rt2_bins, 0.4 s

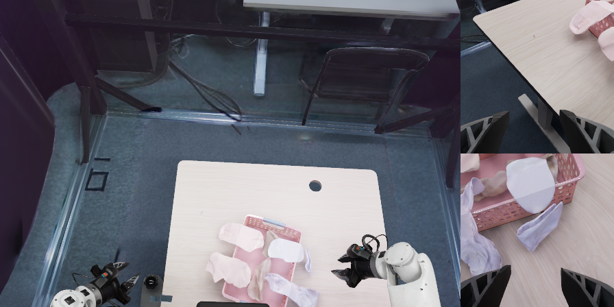R 287 -345 152, 15 50 -85, 85 -51 -15, 42. L 241 308 162, 59 -46 -67, -62 -79 0, 43. Camera -8 16 1398, 48 0 -88, 4 -100 2

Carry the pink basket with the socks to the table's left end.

0 137 137 129 115 141 163 120 125 110 129 130 131 114 121
